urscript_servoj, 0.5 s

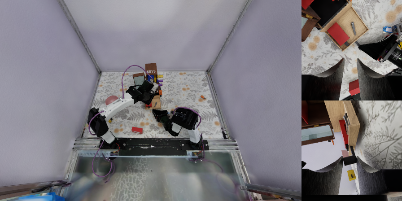R joints 59 116 19 77 35 104, 261 -11 39, 89 37 -26, -25 -6 -97, 33. L joints -45 94 84 -45 -4 -8, 287 32 175, 46 -34 -82, -59 -81 0, 28. Camera -173 -1 957, 51 2 -86, 1 -100 -2
servoj([1.0237, 2.0199, 0.3380, 1.3526, 0.6110, 1.8074]) # right
rq_move(162) # right
servoj([-0.7768, 1.6328, 1.4603, -0.7897, -0.0643, -0.1317]) # left
rq_move(175) # left

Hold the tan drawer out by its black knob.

servoj([1.0095, 1.9952, 0.3243, 1.3315, 0.5614, 1.7600]) # right
rq_move(255) # right
servoj([-0.8125, 1.8597, 1.5241, -0.7051, -0.0692, -0.1701]) # left
rq_move(174) # left
